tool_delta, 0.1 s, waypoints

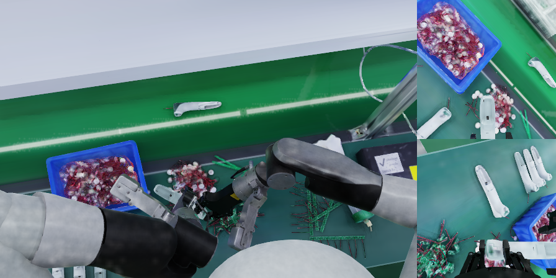R -12 953 193, -63 74 -24, -77 -58 28, 27. L -70 896 206, -15 87 47, 53 -33 78, 46. Camera 1073, 0 93 38, 100 0 0

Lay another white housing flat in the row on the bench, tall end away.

R500500500500500501473 L501496534501501500501
